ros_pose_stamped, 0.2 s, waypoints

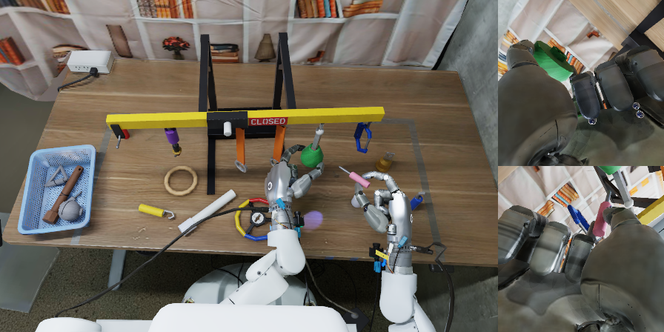R 402 -260 247, 73 66 -14, -68 70 -25, 11, tips -50 -151 232, -51 -170 232, -27 -142 137, -6 -144 132, 16 -145 128. L 502 -160 177, 61 -76 -21, 76 64 -11, 55, tips -54 137 229, -55 207 229, -21 153 128, -1 156 123, 20 157 118. Camera 0 -1 1015, 50 1 -87, 2 -100 0
right_pose: {position: {x: 0.4018, y: -0.2603, z: 0.2471}, orientation: {x: -0.357, y: 0.665, z: 0.157, w: 0.636}}
right_gripper: {position: 0.0108}
right_thumb: {thumb_x: -0.0501, thumb_y: -0.1515, thumb_z: 0.2317}
right_index: {index_x: -0.0512, index_y: -0.1703, index_z: 0.2321}
right_middle: {middle_x: -0.0267, middle_y: -0.1421, middle_z: 0.1367}
right_ring: {ring_x: -0.0058, ring_y: -0.1436, ring_z: 0.1321}
right_little: {little_x: 0.0160, little_y: -0.1450, little_z: 0.1284}
left_pose: {position: {x: 0.5018, y: -0.1602, z: 0.1766}, orientation: {x: 0.297, y: 0.720, z: -0.304, w: 0.548}}
left_gripper: {position: 0.0552}
left_thumb: {thumb_x: -0.0540, thumb_y: 0.1374, thumb_z: 0.2285}
left_index: {index_x: -0.0549, index_y: 0.2067, index_z: 0.2289}
left_middle: {middle_x: -0.0213, middle_y: 0.1529, middle_z: 0.1276}
left_ring: {ring_x: -0.0007, ring_y: 0.1562, ring_z: 0.1233}
left_little: {little_x: 0.0202, little_y: 0.1572, little_z: 0.1182}

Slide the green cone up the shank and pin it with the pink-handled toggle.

right_pose: {position: {x: 0.4021, y: -0.2595, z: 0.2467}, orientation: {x: -0.357, y: 0.667, z: 0.159, w: 0.634}}
right_gripper: {position: 0.0000}
right_thumb: {thumb_x: -0.0504, thumb_y: -0.1508, thumb_z: 0.2320}
right_index: {index_x: -0.0510, index_y: -0.1699, index_z: 0.2319}
left_pose: {position: {x: 0.4999, y: -0.1622, z: 0.1846}, orientation: {x: 0.296, y: 0.721, z: -0.311, w: 0.544}}
left_gripper: {position: 0.0366}
left_thumb: {thumb_x: -0.0544, thumb_y: 0.1365, thumb_z: 0.2286}
left_index: {index_x: -0.0547, index_y: 0.2061, index_z: 0.2289}
left_middle: {middle_x: -0.0213, middle_y: 0.1530, middle_z: 0.1275}
left_little: {little_x: 0.0201, little_y: 0.1573, little_z: 0.1182}
